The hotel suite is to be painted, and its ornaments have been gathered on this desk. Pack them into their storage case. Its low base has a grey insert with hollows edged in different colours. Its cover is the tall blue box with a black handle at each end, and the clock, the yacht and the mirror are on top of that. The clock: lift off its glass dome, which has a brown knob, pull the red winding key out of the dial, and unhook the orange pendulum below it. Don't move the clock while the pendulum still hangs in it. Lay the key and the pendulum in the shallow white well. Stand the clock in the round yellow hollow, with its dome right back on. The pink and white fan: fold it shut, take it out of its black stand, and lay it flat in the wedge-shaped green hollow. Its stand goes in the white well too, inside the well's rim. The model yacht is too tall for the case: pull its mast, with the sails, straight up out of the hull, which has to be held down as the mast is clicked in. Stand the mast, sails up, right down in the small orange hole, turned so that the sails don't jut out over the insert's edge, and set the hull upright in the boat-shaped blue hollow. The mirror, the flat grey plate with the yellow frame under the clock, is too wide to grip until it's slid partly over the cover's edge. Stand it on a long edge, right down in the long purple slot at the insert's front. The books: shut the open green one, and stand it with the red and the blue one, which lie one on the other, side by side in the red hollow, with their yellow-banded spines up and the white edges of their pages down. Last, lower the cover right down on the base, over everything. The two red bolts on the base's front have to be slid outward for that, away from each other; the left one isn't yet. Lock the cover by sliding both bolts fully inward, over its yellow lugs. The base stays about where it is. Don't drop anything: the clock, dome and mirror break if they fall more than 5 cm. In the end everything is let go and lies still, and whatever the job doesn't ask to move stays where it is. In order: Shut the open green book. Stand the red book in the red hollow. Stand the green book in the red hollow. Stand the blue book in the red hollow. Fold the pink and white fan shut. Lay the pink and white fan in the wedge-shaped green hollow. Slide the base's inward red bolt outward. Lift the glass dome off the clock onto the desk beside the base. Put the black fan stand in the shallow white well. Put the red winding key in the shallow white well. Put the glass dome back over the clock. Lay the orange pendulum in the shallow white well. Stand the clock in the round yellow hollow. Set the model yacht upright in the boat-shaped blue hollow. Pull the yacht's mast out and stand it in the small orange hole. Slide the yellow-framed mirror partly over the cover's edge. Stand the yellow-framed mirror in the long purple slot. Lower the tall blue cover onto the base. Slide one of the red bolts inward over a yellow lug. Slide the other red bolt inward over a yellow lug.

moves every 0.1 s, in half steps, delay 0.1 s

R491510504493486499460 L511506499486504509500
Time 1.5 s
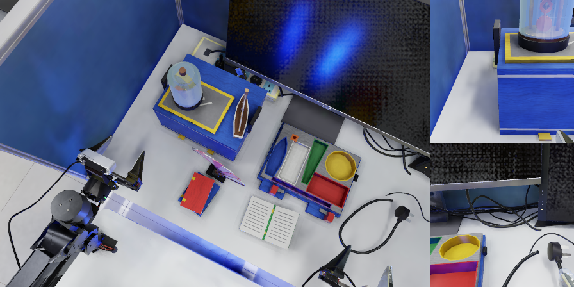C574 R582665232546504588588507453088 L444669298543511589590502456087

R482522509485474496460 L521512497473508518500
R471528514480462496460 L525510497468508520500
R467524514480460496460 L522512496467508523500
R467518514481460493460 L522514496467508523500
R467518514483460493474 L522514496466508521500
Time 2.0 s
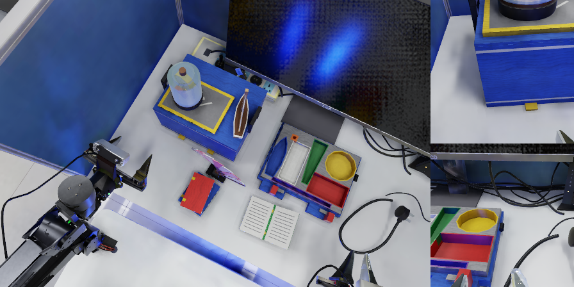C574 R579672233528517594596502471016 L449673297545538581586505449087

R470518512483460493494 L523514493464508522500
R472516511485460492500 L525514492464510522500
R470516512485460492500 L524516491464510522500
R470520512485460492500 L523516489464510522500
R471522509483460493500 L523514489464510522500
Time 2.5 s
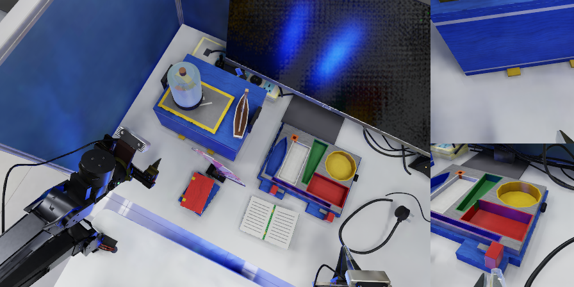C574 R573679236501532595600498500000 L455676296540568562581505442087

R470522508483460493500 L523516489464510522500
R469522508484460494500 L531516476464506522500
R469524508484460494500 L536516465462502523500
R472520507487464495500 L537514449472492516500
R473516504490470498500 L534512441483484510500
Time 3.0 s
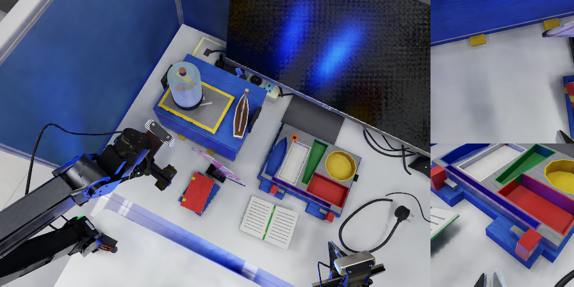C574 R568685238476547585596497528000 L464680291530588536576501435087

R475514503491472500500 L535510439488480508500
R481506502494480501500 L522504463493482503500
R481506502494482501500 L519504462495480503500
R479510503491478500500 L528504453497478504500
R481514502489478501500 L535506443495478504500
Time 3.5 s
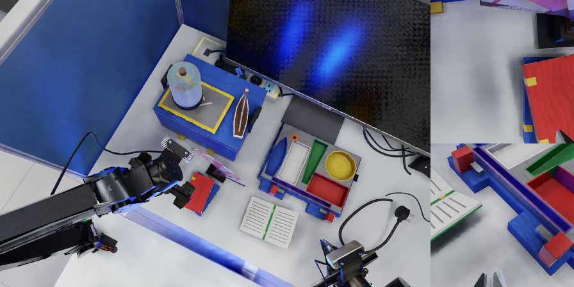C574 R564689239463554575589499545000 L472682278522592531583500444087

R485510501493482499500 L521502461497480504500
R490504498496490500500 L515500471499482503500
R493500499 L514500473501484502500
R495498498 L514502473499488503500
R495498498 L508500480499488503500
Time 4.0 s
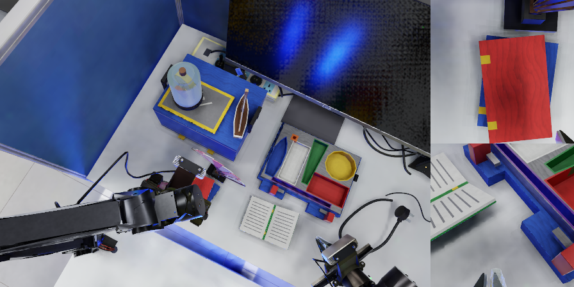C574 R563691239457558569585500552000 L479684268517594531588499453087

R495498498 L506498486502490504500
R495498498 L504498489502492504500
R496498500 L502498490502494504500
L500498491503494501500
L501498493503494501500
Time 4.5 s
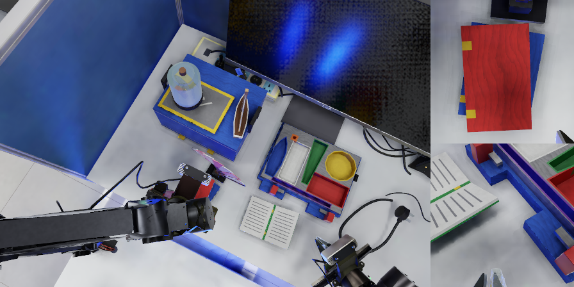C574 R562691239457559569585501553000 L482684264515594530590500457087

L503498492502494504500
L500498496502494504500
L496498500
L494496505
L494496505
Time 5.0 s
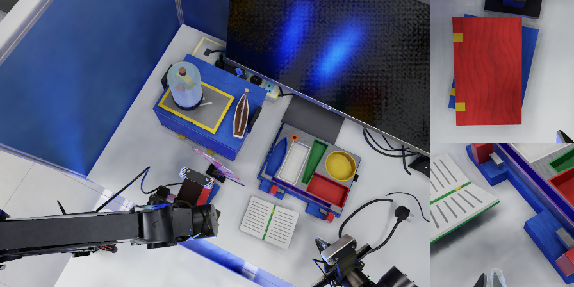C574 R562691239457558569585501553000 L483685262514594530592499460087

L494496505
L494498505
L495498504
L496498502
hold
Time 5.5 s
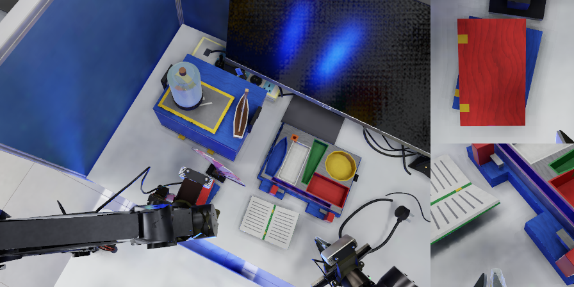C574 R562690239456558569585501553000 L483684262512594531592501461087

hold
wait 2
R485522505 L504528509
R468546511 L508556516
R477540511 L509552514
R479532517501502497500 L512544512
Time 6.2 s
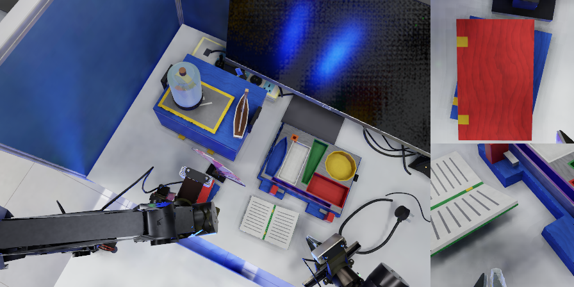C574 R557695240454557568583501555000 L483690264511594532592502462087

R467534523 L513548514501502497500
R458522523 L510546511
R464500526500506496500 L511532508
R471478523501508497500 L509520505
R477466518499508498500 L504516503
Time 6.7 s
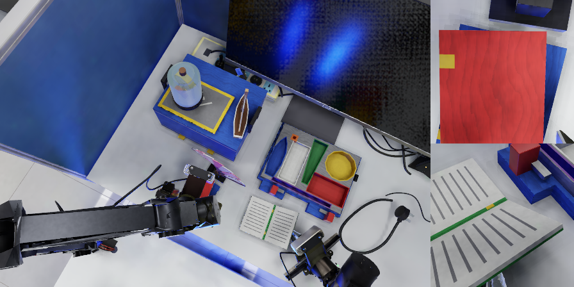C574 R547698244453557568582500557000 L484699267512594533593501462087

R477464516496506497500 L501512502
R475468517494506496500 L502510499
R487486511494506496500 L501508497
R487494511491506495500 L501508497498502501464
R482494513490506494500 L501506497498502501464
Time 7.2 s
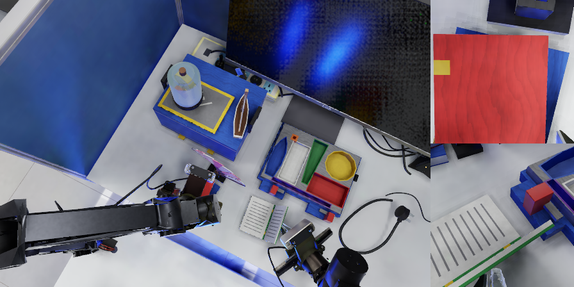C574 R540691247454558567583501556000 L485700268512594533593501462080

R481492516492506493500 L501506497498502501477
R494498510495506494500 L499504498498502501489
R495502509495506494500 L499504498498502501489
R494504510496506495500 L498504496498502501489
R493502512497506495500 L498504496
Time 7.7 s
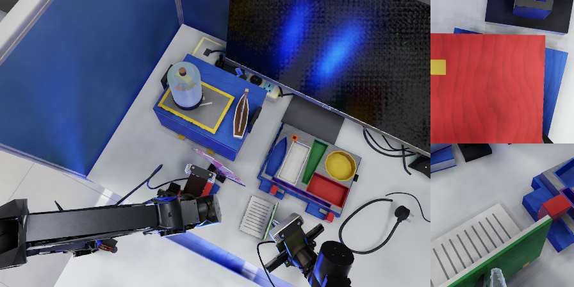C574 R534689249456563563583502556000 L485700268513594533592501462062

R495500513499506494500 L499504498
R496498515499506494500 L499504498
R496500515500506496500 L498504496
R499500512500504496500 L500504496
R503498512503504496500 L498504496
